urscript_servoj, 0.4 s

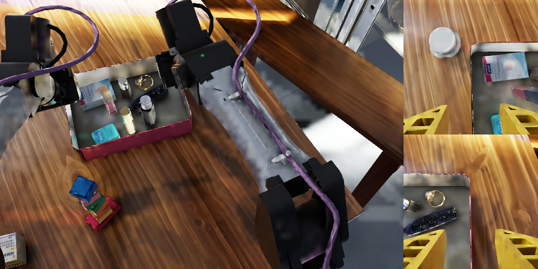R joints 31 136 127 -43 6 7, 530 70 140, 58 24 -78, 38 -93 0, 38. L joints 6 105 82 -36 -8 -14, 451 303 137, 49 20 -85, 38 -93 0, 39. Camera 56 -16 802, 44 4 -90, 10 -100 0
servoj([0.5439, 2.3802, 2.2228, -0.7483, 0.0978, 0.1200]) # right
rq_move(151) # right
servoj([0.1107, 1.8267, 1.4281, -0.6359, -0.1439, -0.2390]) # left
rq_move(148) # left

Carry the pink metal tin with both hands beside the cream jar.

halt
